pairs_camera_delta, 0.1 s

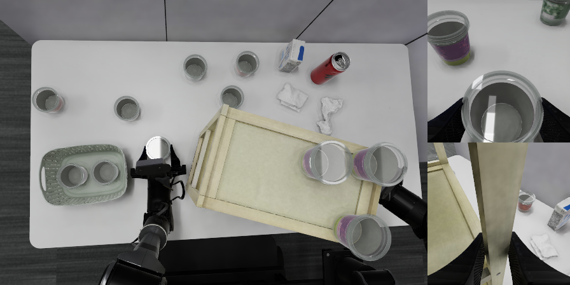R 279 36 697, -71 -58 40, 67 -73 14, 21. L -154 22 868, -12 -77 63, 99 -6 11, 64. Camera 935, 11 -8 -99

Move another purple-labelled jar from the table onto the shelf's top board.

R: position x=+0 y=+0 z=+0 grip=-5 | L: position x=+5 y=-8 z=-45 rotation rx=+0.7 ry=+1.1 rz=+2.5 grip=-11
